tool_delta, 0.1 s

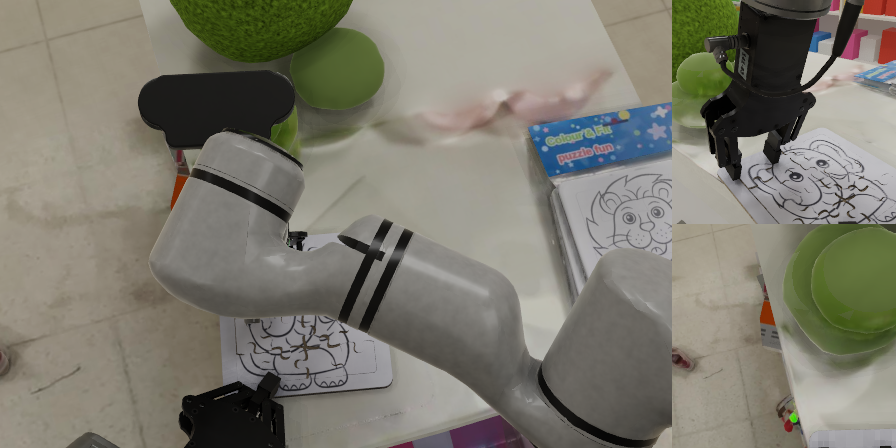R -69 819 319, -5 96 28, 100 3 9, 36. L -53 826 212, 44 45 78, 87 0 -49, 0. Camera 839, 0 92 39, 100 0 0

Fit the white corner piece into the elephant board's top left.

R500501500500500500512 L500500500
